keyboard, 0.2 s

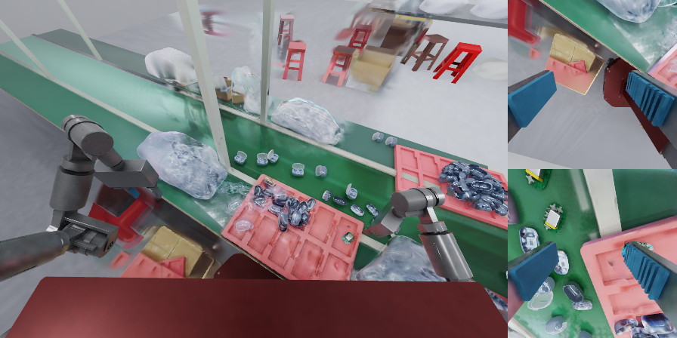R 476 710 226, 5 100 7, -75 9 -66, 69. L -384 548 288, 0 100 -3, 100 0 0, 74. Base. Camera 814, -1 81 58, 100 1 0

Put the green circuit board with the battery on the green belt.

R> a45 f4 s20 k1
